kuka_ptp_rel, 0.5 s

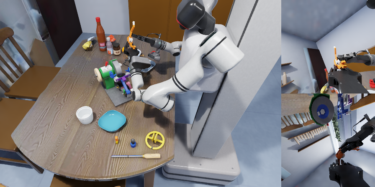R joints -21 112 -108 -77 -8 -68 223, 338 -194 330, 78 41 47, -57 78 26, 18. L joints -41 -116 150 50 151 -58 187, 354 -147 297, 31 -89 32, -81 -43 -40, 23. Camera 158 725 807, 11 -70 -71, -99 -15 -1

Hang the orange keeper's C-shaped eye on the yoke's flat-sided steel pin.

R: PTP_REL {A1 2.33, A2 -3.67, A3 0.71, A4 3.79, A5 -1.96, A6 -4.44, A7 -0.84}
R: GRIP(16.5)
L: GRIP(0.0)
